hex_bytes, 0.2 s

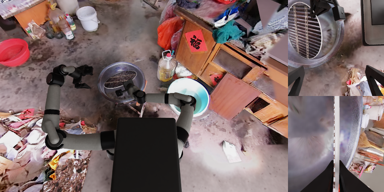R -129 1024 678, -45 56 70, -31 -83 47, 7. L -320 830 568, 52 85 10, -2 12 -99, 89. Camera 1505, 1 87 49, 100 -1 0

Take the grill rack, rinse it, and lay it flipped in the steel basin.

7FD7F18308327FF803F21800800800800800800008
